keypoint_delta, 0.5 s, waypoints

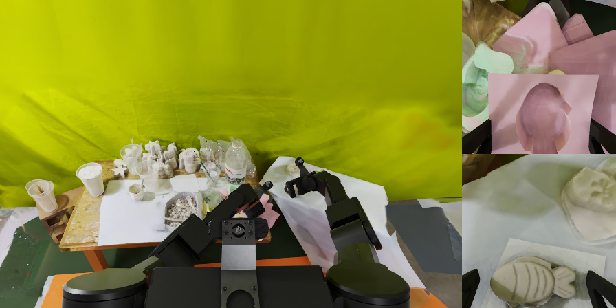R 305 920 839, -29 79 54, 88 0 47, 99. L 98 904 720, 10 88 46, 59 32 -74, 80. Camera 961, 2 67 75, 100 -3 0

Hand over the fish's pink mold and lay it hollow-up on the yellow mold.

R500509501496500498505500502 L492508502491497507504503492
